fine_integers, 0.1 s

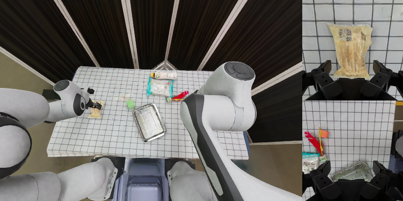R 327 -254 300, 0 -2 -100, -100 0 0, 85. L 391 376 64, 0 0 -100, -2 -100 0, 85. Camera 141 -39 854, 39 1 -92, 4 -100 1
32686,-25369,29964,22108,-22177,207,8494,39086,37621,6351,-31395,306,-3,8494

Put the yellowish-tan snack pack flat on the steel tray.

32685,-25369,29963,22108,-22176,206,8493,39169,37576,6134,-31408,301,-11,8493
